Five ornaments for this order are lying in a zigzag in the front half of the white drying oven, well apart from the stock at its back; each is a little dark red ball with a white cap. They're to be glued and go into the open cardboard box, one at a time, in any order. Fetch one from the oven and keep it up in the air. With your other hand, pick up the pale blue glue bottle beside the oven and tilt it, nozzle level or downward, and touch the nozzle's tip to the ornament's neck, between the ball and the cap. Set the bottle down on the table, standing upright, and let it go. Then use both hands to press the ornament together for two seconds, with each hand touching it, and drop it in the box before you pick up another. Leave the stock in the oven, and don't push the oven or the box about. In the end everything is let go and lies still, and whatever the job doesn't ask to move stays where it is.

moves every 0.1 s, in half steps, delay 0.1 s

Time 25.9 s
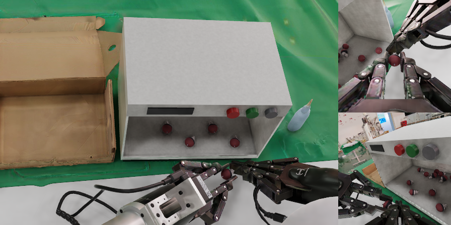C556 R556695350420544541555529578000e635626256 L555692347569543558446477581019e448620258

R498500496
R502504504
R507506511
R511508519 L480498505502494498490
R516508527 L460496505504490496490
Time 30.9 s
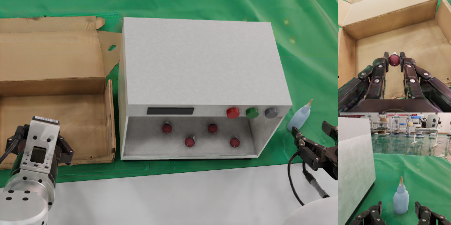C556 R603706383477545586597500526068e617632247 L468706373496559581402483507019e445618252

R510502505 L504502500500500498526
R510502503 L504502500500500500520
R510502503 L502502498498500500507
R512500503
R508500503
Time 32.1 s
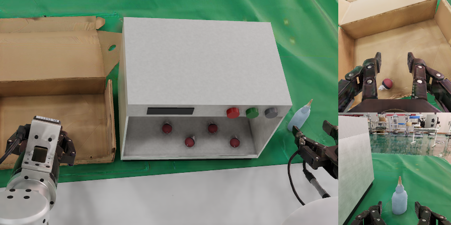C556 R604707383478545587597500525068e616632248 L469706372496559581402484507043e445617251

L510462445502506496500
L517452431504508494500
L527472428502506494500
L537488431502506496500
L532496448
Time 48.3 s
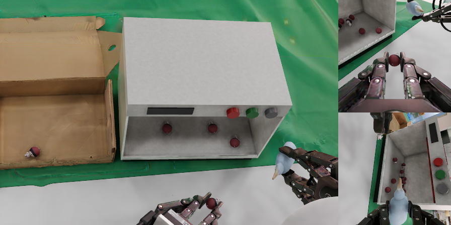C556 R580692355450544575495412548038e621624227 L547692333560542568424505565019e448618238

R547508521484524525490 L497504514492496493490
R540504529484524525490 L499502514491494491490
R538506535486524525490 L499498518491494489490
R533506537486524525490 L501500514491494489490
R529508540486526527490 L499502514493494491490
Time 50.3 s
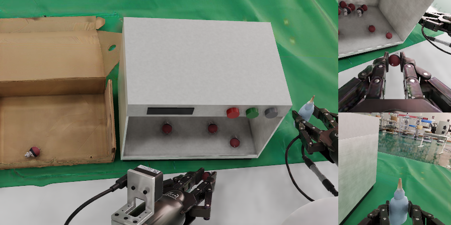C556 R601705392475545586593488533038e619633255 L544693346560542568420541545019e448620247

R503514508497508510490
R503510508500506506490 L502502502496498498490
R505512508499508508490
R502510506497506508490 L502500500
R504508506 L502500500498500498490
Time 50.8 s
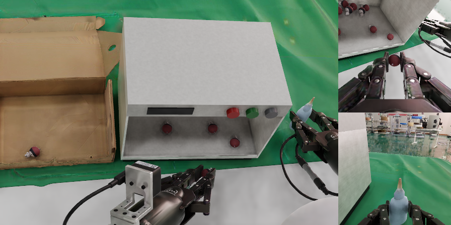C556 R602709393478545587596497527038e614634258 L544693347560543568420543543019e448620247

R504506506500502500490 L504500500498498496490
R504508506
R502508506 L500504498
R504508506
R502504504
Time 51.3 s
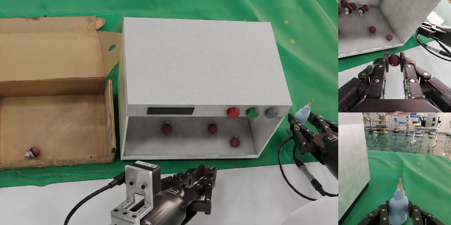C556 R602712393478545586597498525038e612635260 L545693347560542568421545542019e448620248

R504504502
R504504502
R502502502500502502530
R502502500500502502530
R502502500500500500525
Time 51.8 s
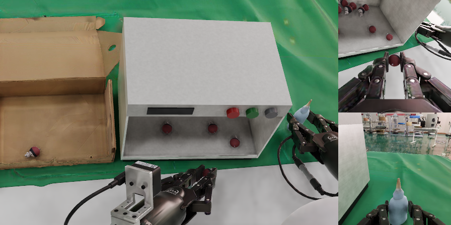C556 R602713394478545587597499525050e611635261 L545693347560542568421545542019e448620248

R504498502500500500509
R502498502
R502498502
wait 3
R505490484
R510482467
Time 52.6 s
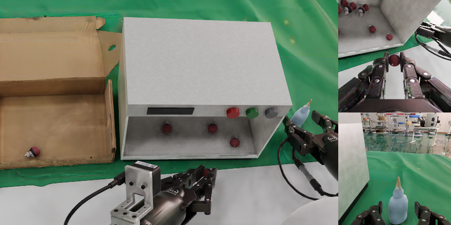C556 R602713393478545587597499525067e611635261 L545693347560542568421545542019e448620248

R512478445
R511474435
R508482452
R490484451500492502493
R472478444498488506493
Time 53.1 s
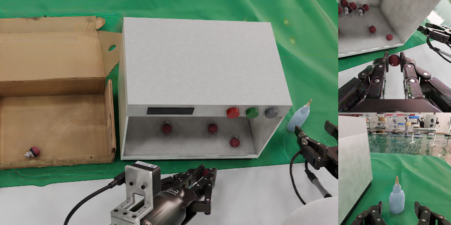C556 R604706382477544587597500526066e617632247 L545693347560542568421545542019e448620248

R481488456498492504495
R469490464498488504490
R451486456497484510491
R464490467498488506494
R462496471496488506489
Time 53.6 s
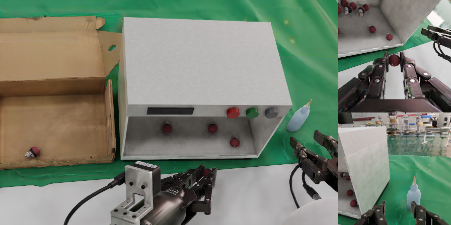C556 R596702372466544583593505535053e622629240 L545693347560542568421545542019e448620248

R448492466495484508491
R439490461495480510485
R439492463495480510490
R442492470495482508486
R442492472495484508490
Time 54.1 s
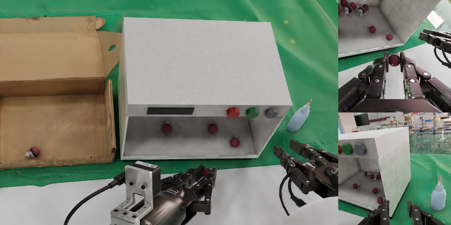C556 R583699365451544575587513548035e626627239 L545693347560542568421545542019e448620248

R444492472495484508487
R446492474493484508491
R450494476496484506489
R451492478496484506492
R453494479496486506491
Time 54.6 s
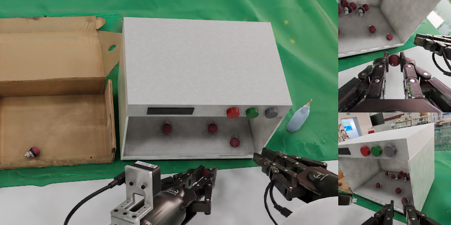C556 R571698359440544567579520558020e629626241 L545693347560542568421545542019e448620248

R457494481496486504494
R457496481496488504494
R459494483496488504500
R461496483496490504500
R465496485498490504500
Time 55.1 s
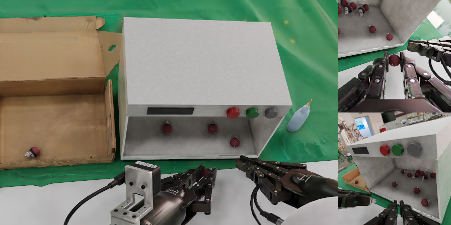C556 R560696354431544557571526566006e631626245 L545693347560542568421545542019e448620248

R465498485498492504495
R469500490496494502500
R469500490496494502500
R472498494
R484500497
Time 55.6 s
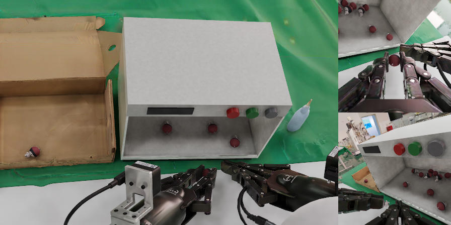C556 R552696351426544552566529569000e631626247 L545693347560542568421545542019e448620248

R484500497
R484500497500498502500
R482498495
R486498493
R489498491
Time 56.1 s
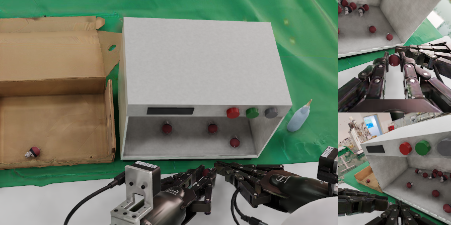C556 R549696350426543551565529570000e631627247 L545693347560542568421545542019e448620248

R491498489
R493500489
R493500491
R493500491
R493500491
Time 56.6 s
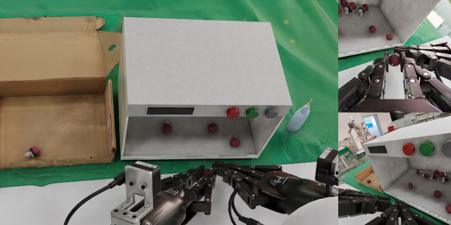C556 R548695350426543551565529570000e631627246 L545693347560542568421545542019e448620248

R492500493
R492500493
R492500493
R494500494
R494500494
R494500494
R496498496
R496498496
R494498496
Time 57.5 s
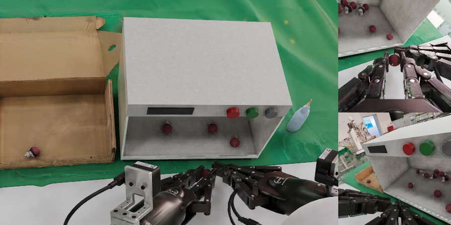C556 R548696349426543551566529570000e630627246 L544693347560542568421545542019e448620248

R496498496
R496498496
R496498496
R496498496
R496498496
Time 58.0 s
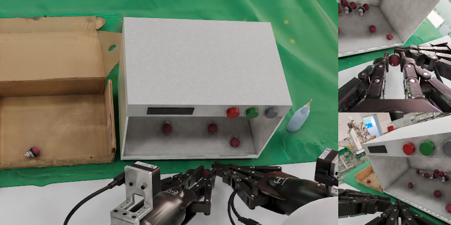C556 R548696349426544551566529570000e630627246 L544693347560542568421545542019e448620248

R496498496
R496498496
R496498496
R496498496
R496498496
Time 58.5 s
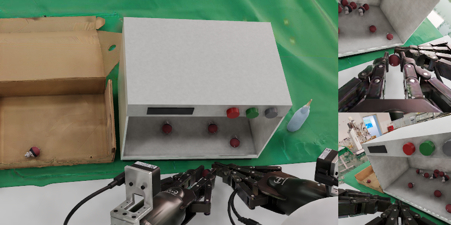C556 R548696349426544551566529570000e630627246 L544693347560542568421545542019e448620248

R496500496
R496500496
R496498496
R496498496
R496500496
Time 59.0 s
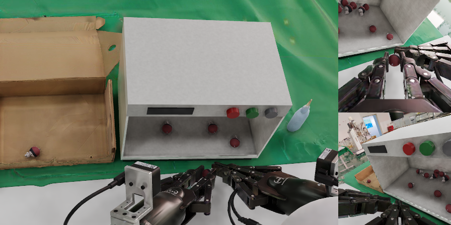C556 R548696349426543551566529570000e630627246 L544693347560542568421545542019e448620248

R496500496
R496498496
R502502502
R507504509
R513508515 L480498501500496502490
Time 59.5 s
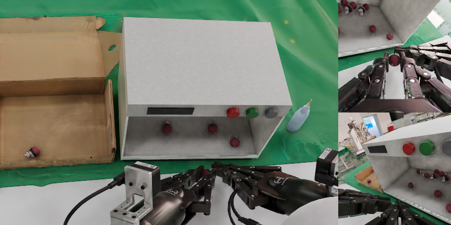C556 R548696349426543551565530570000e630627246 L544693347560542568421545542019e448620248

R520510522 L460496503500492504490
R533504520 L440496502500488506490
R539496515 L432496499500486506490
R537496509 L444496500500488506490
R541502513502506496514 L444498500498490506490
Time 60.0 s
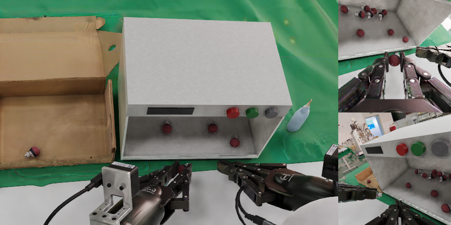C556 R551696351424543550564531571000e631627249 L532692348551545573415540535018e445617242

R547504517502510494508 L436494499498488506490
R543504517502508496506 L444496500500490506490
R551504522504510496506 L448496498500490504490
R562506527506516494507 L436496501500486506490
R553508522504514494505 L450498500500490506490
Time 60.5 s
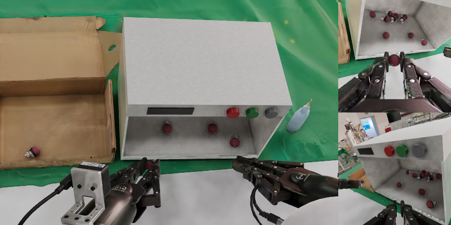C556 R559696353427543554567528568009e632626247 L518691348543547577411537527018e441612240

R553508522502514494510 L454498499498492506490
R564506531507516492509 L438498501498488506490
R551504522504512494506 L456496501500492504490e493486487
R551508522502514494510 L458498501498490504490
R562508529505516492509 L442498504498486506490
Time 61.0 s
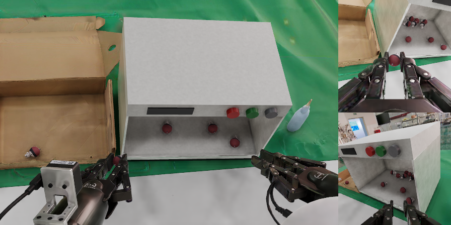C556 R571697358436544563576522561023e631625243 L502691349531550581407532516018e437606239

R570506531507518492514 L433496511497486508490
R570508529505518492510 L435500511497488508490
R566510527505518492513 L441498516497488508490
R564508527505518492509 L443500518498486506490
R562510527503518492511 L450500526498488506490
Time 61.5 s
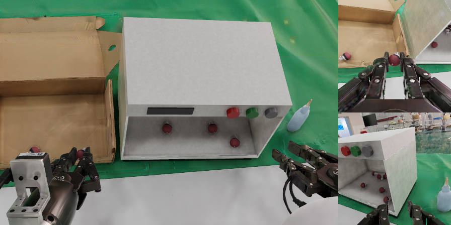C556 R584698364447544573584515552041e629626241 L486691352517554582403526503018e434603240

R560510526505516492508 L454504529496488506490
R556510526505514492510 L461504537498488506490
R554510528502516494507 L469510540498490506490
R552506530503516492510 L477514538498490504490
R548506528503514492507 L479516537498490504490
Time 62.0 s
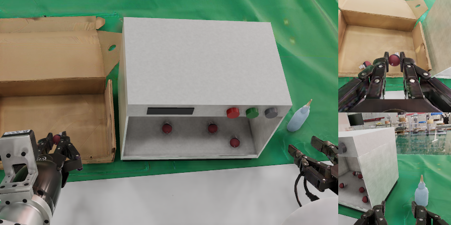C556 R596701369459544580590509542056e626627240 L475692360505557582402521492018e435605245

R544506527503512492508 L486522533498494504490
R542508529502514494505 L490526531500494502490
R536508529502514494506 L492528525e523530510
R532510530502512494500 L497530520498498502490
R524510530502510494500 L495528518
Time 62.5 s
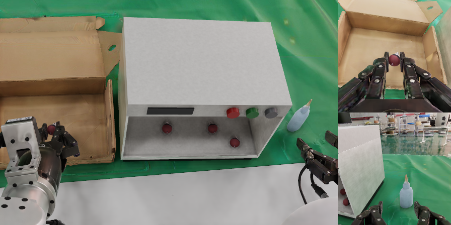C556 R603703374469544584594504533066e623629242 L472698368499558581403518487018e439611250

R518510529502510494500 L501528514500498500490
R513506519500506496500 L502518506
R511506517 L502516506
R511508519500504496500 L501516508
R511506517500506496500 L502514506
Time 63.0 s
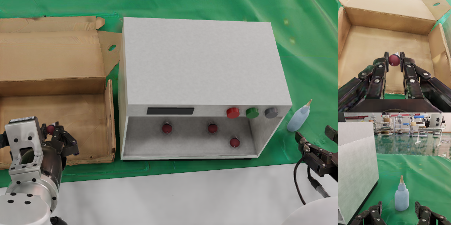C556 R604705379473545585596502529068e619631245 L471703370498558581403517485018e442615252

R507506513 L502512506498498500490
R509504515502504498500 L502510506
R509504515 L504510506
R511504515500506498500 L502514504
R511504515500506496500 L504514506
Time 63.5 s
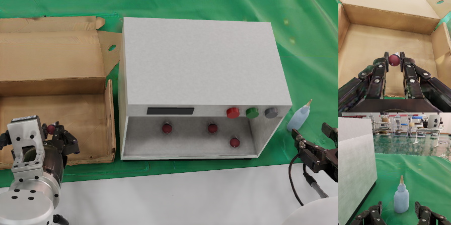C556 R603706381475544586596501527068e617632247 L471706372497559581403517484018e444617253

R509504511 L502508504
R510502507 L502504502500500500527
R512502505 L502502500500500500527
R512500505 L502502500500500500521
R512500505 L502500500500500500507
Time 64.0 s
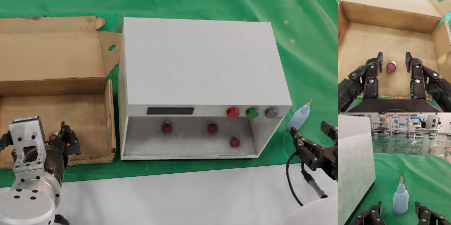C556 R603707383477544587597500526068e616633248 L471708373497559581403517484040e445618254

R514500503
R512500503
R508500503
R504500502
hold
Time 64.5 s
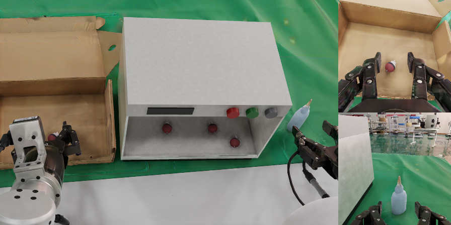C556 R604707383478544587597499525068e616633248 L471708373497559581403517484043e445617253

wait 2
L501488486
L502474472502502502500
L506462450504506504500
L509452438504508504500
L519466431502506504500
L527478432502506504500
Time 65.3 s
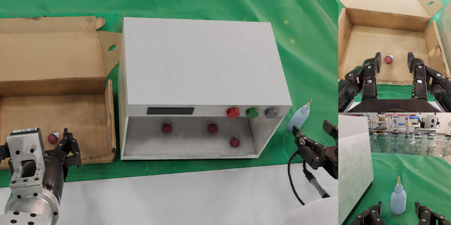C556 R604707383478544587597499525068e616633248 L473699363498556583402514488043e441613246

L522494451
L525502458500502502500
L539500457504504504500
L565508463502506502500
L570510477502506504500
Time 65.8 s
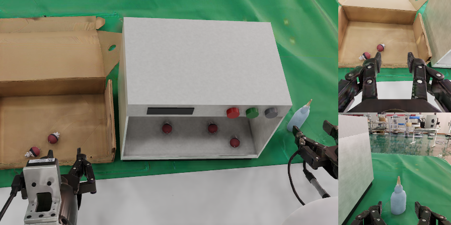C556 R604707383478544587597499525068e616633248 L481696352500554584401511492043e442613239

L572504497504506504500
L568508503
L561506511502504502500e546538497
L559504512504504502500e546536497
L553506512504504504500
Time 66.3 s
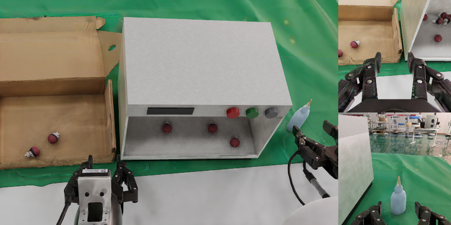C556 R604707383478544587597499525068e616633248 L497697352502553585400509497043e451621238

L553508514502504504500
L551504518502504504500
L549504518
L545506515502504502500
L543508515504504502500
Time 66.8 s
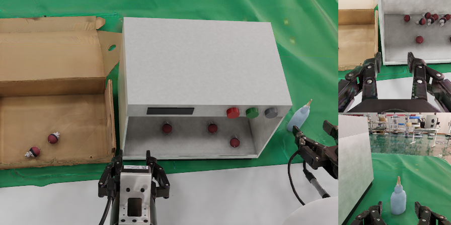C556 R604707383478544587597499525068e616633248 L511698356503551586400506500043e462629241

L539508517504504504500
L541508515
L535506517502504504500
L533506518
L527508518502502502500e531512508
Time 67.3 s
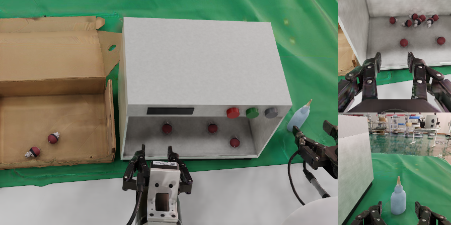C556 R604707383478544587597499525068e616633248 L522699360505549587400504503043e470633244

L527508520502502502500e530510506
L515514519502502504500
L510512523
L503508512
L501508512
